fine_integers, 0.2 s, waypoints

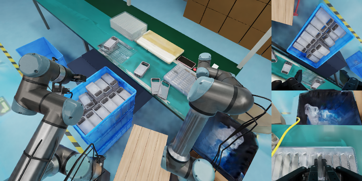R 593 -483 53, -24 -25 -94, -73 68 1, 13. L 373 356 420, 48 -2 -88, 2 100 -1, 88. Camera -82 48 1039, 55 0 -84, 3 -100 3
59269,-48273,5306,11240,-25779,1896,1274,37258,35614,42047,259,26376,-225,8756

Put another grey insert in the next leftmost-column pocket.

59265,-48276,6867,11222,-25795,1972,1207,37260,35619,42053,258,26375,-223,8760
